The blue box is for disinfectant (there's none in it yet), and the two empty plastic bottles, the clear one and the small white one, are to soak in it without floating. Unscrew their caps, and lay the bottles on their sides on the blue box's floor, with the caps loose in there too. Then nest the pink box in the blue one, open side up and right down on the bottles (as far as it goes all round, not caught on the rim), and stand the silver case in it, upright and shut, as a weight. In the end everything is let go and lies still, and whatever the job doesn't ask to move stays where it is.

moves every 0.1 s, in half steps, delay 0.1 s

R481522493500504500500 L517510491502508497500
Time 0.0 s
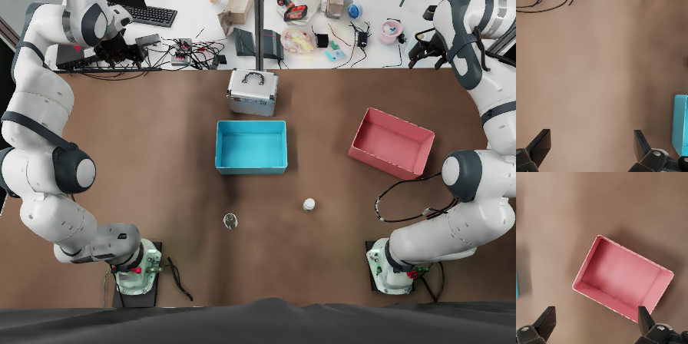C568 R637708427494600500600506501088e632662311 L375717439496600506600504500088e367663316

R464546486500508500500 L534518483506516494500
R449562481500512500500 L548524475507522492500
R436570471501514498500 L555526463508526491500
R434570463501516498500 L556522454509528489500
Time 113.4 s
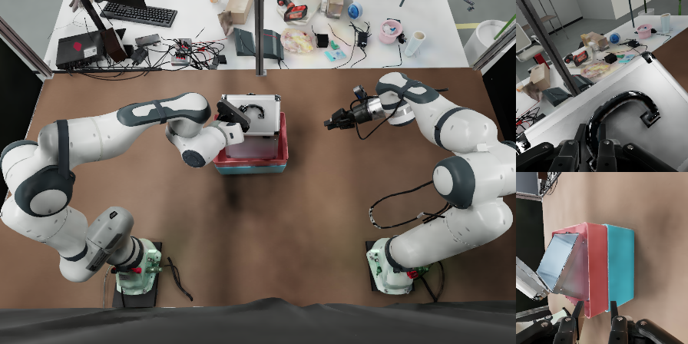C568 R565769407418558498558582501031e626662310 L480741410537548580578530445017e364662311

L491594453474494501490e519500504
L486604454472492500490e520502505
L482608456473492502490
L478604470464492502490
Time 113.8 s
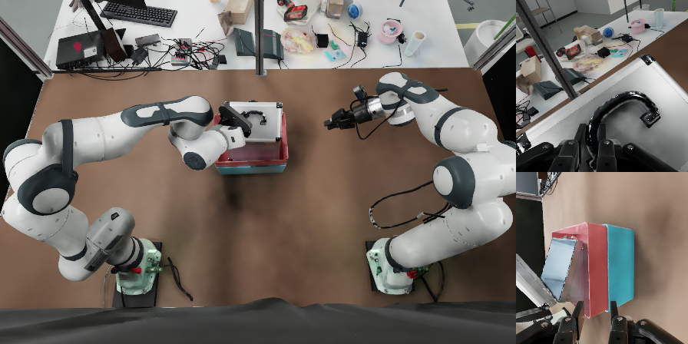C568 R565769407418558498558582501031e626662310 L482747406539552576578526443017e365662313

L477598484457492502490
L477588503450492502490
L477576519445494502490
L479572523445496502490
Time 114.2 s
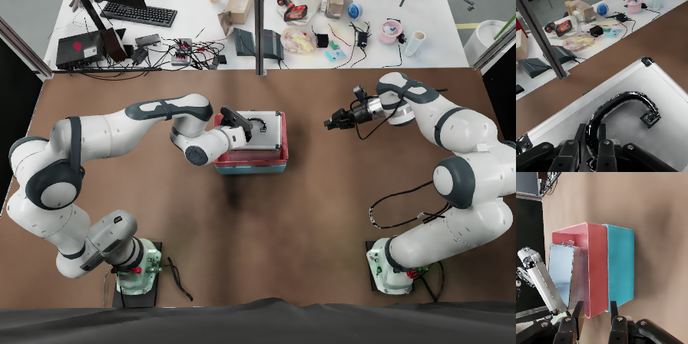C568 R565769407418558498558582501031e626662310 L482756405537563568579517441017e366664316

L482574517444498499490
L487576506448500497490
L491576495453500497490
L497574486457500498490
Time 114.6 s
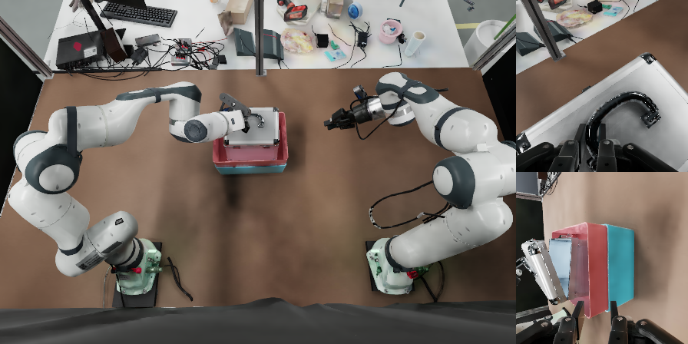C568 R565769407418558498558582501031e626662310 L480759411536574556580507440017e361668325

L497570482461500500490
L498566480462500501490
L498560480464500502490
L498558480467500501490
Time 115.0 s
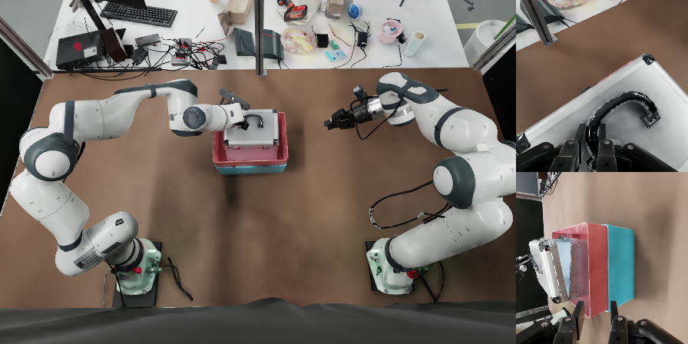C568 R565769407418558498558582501031e626662310 L479763413537580547580499440017e356674333

L499552478473500502490
L498550476476500502490
L499546471480500502490
L499542471483500501490
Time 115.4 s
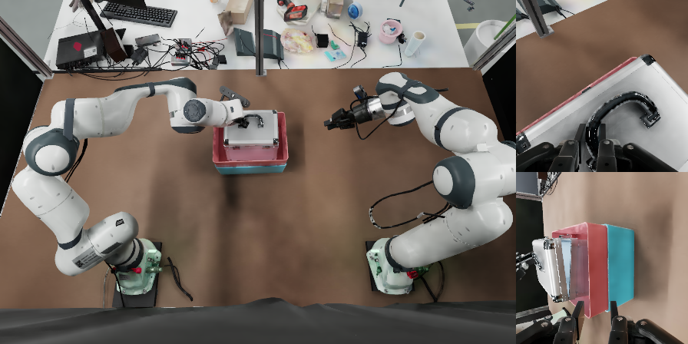C568 R565769407418558498558582501031e626662310 L479765414537582543580495440017e355677337

L499542471483500501490
L499540471483500501490
L499538471485500502490
L497530477487502502490
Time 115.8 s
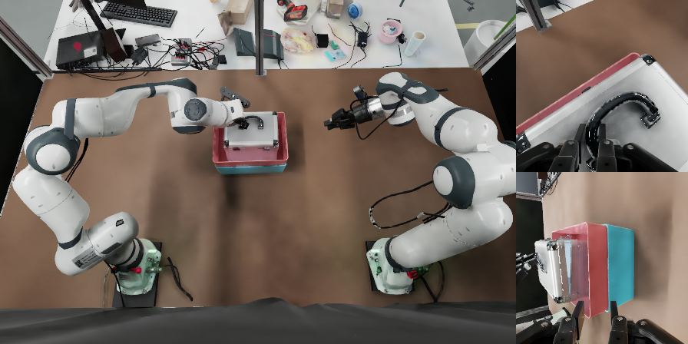C568 R565769407418558498558582501031e626662310 L479767413536584540580494441017e355678338

L499518483493502500490
L498510487
L498508485
L498506485
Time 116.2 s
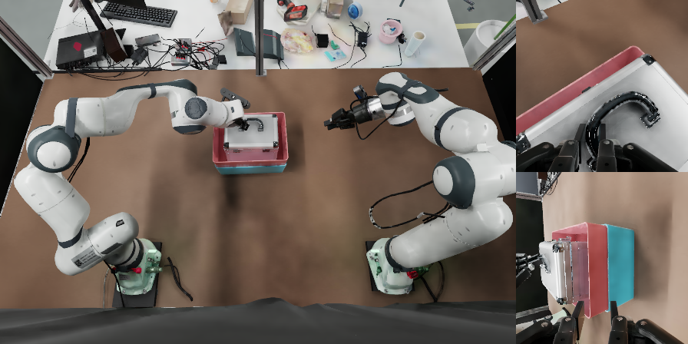C568 R565769407418558498558582501031e626662310 L479769412537585537580491441017e354680340

L498506485
L498506485
L498506485
L498506487
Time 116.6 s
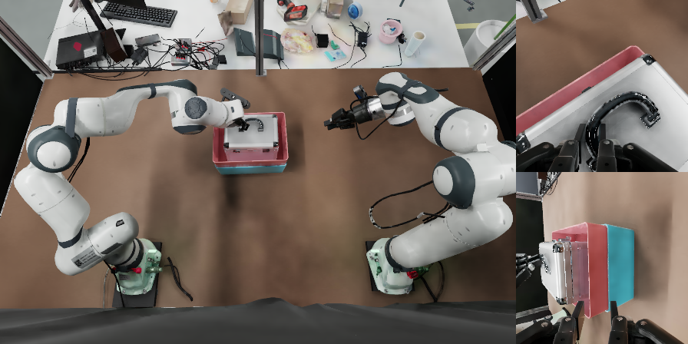C568 R565769407418558498558582501031e626662310 L479769412537585537580491441017e354680340

L498504487
L498506487
L497506489
L499506490
L498506492
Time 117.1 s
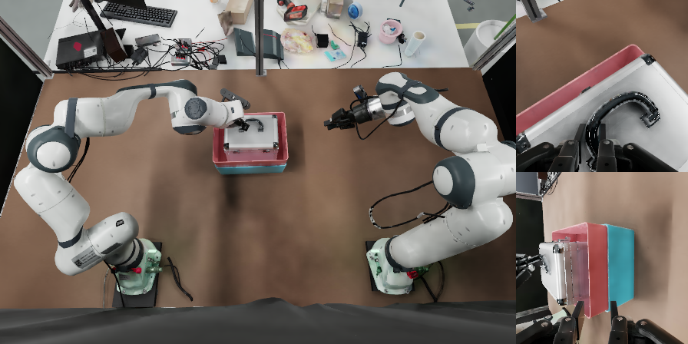C568 R565769407418558498558582501031e626662310 L479769411537586537580491441017e354680339

L498506492
L498506492
L498506492
L498506492
L498506492
L499502495499500502516
L500500500499500502516
L500500500499500502516
L501496505500500500507
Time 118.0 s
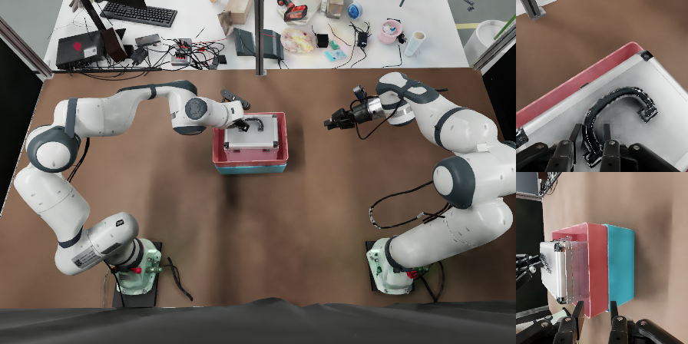C568 R565769407418558498558582501031e626662310 L479770411536586536580491441026e354680339

L500462516
L501436517
L498404520
L497380524507498497500
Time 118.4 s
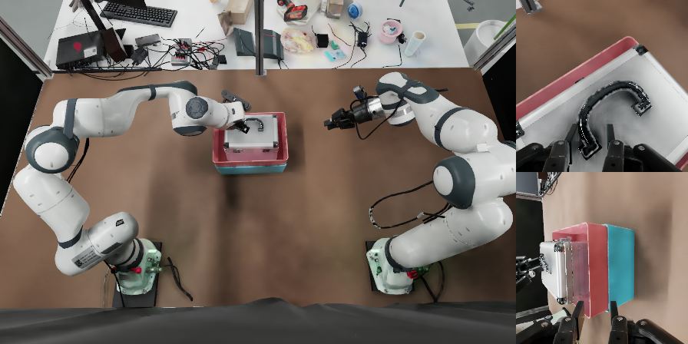C568 R565769407418558498558582501031e626662310 L479770408535587533579491440033e354679339

L490368524507498497500
L483366525508496498500
L475368522508496498500
L469372516508496498500
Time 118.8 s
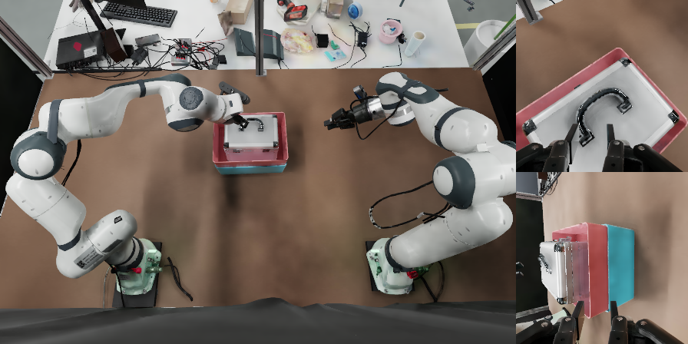C568 R565769407418558498558582501031e626662310 L479753405536587532579490439033e349677334

L467376513508494498500
L464378509507494497500
L473408514505496496500
L482438522505496496500
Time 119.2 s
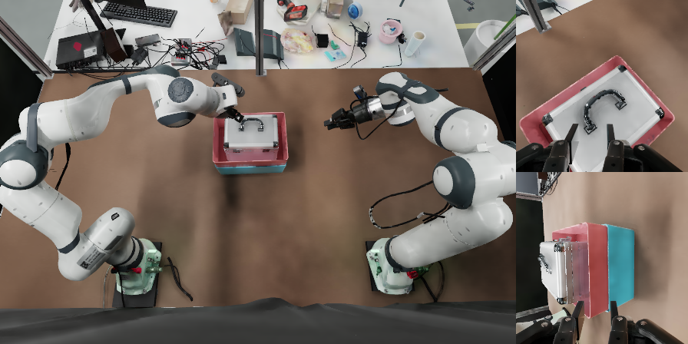C568 R565769407418558498558582501031e626662310 L475738402535587534579492439033e344674329

L490464529503496495500
L494476529
L497478528
L497478528
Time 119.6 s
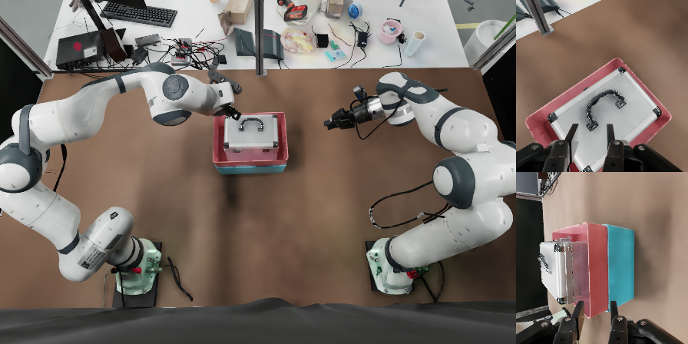C568 R565769407418558498558582501031e626662310 L473735401536587535579491439033e341674327

L497480528
L498482527
L499488521
L500496512
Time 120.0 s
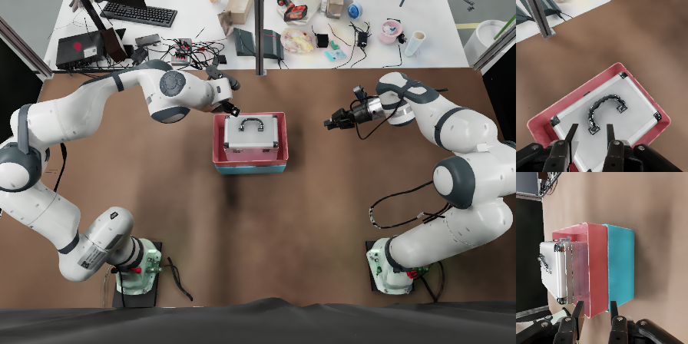C568 R565769407418558498558582501031e626662310 L473732404537586535580490440033e341675328

L502500504
L504502500
L504502500
L504502500
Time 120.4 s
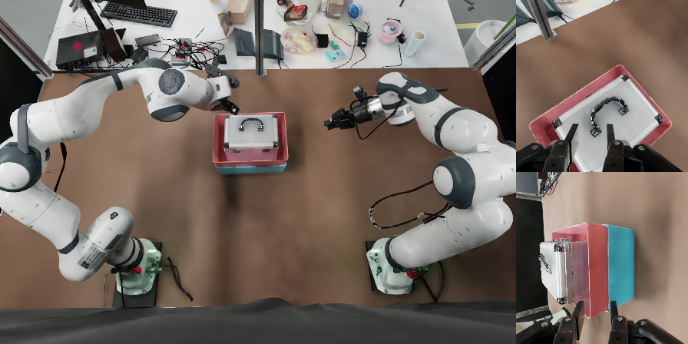C568 R565769407418558498558582501031e626662310 L473732405537586535580490441033e341675328

hold
hold
L500500504
L498498503
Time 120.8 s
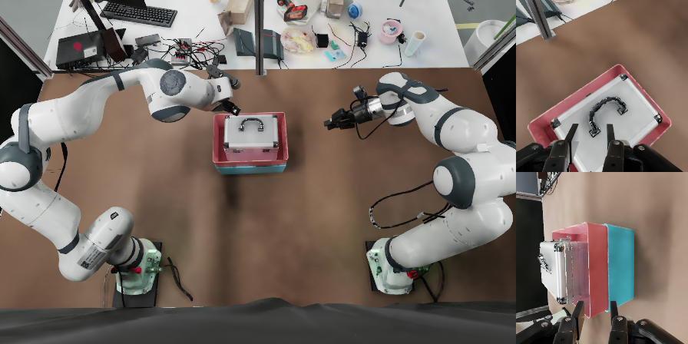C568 R565769407418558498558582501031e626662310 L473732405537586536579490440033e341675328

hold
hold
hold
hold
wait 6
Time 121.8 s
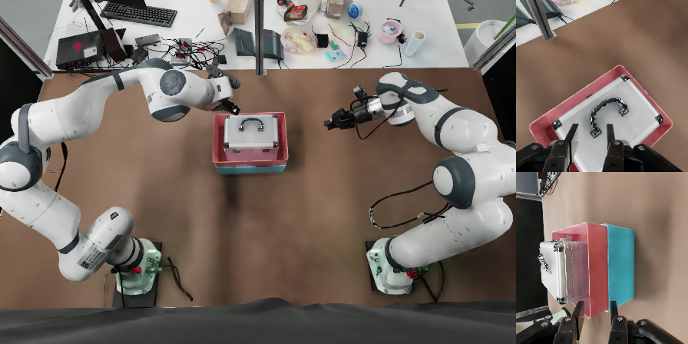C568 R565769407418558498558582501031e626662310 L473732405537586536580491440033e341675328

hold
hold
hold
hold
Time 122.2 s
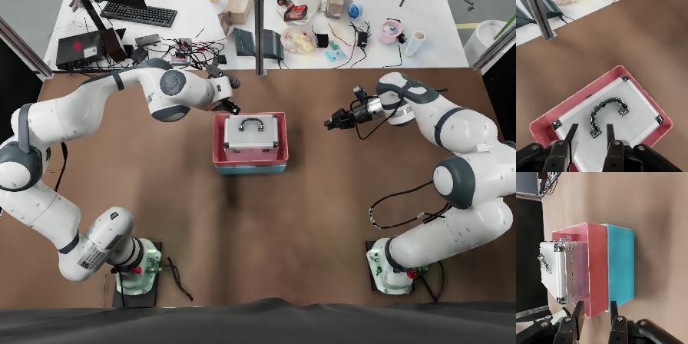C568 R565769407418558498558582501031e626662310 L473732405537586536580491441033e341675328

hold
hold
hold
hold
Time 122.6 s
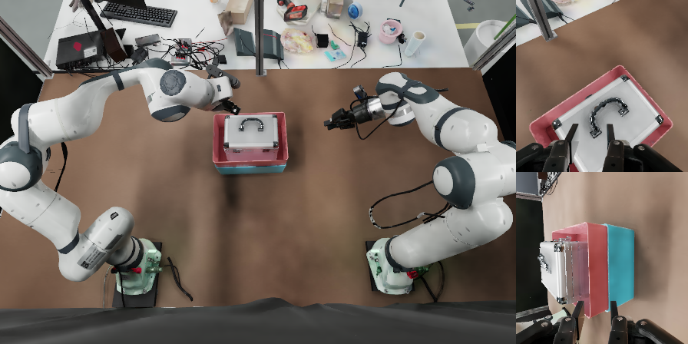C568 R565769407418558498558582501031e626662310 L473732405537586536580491441033e341675328

done
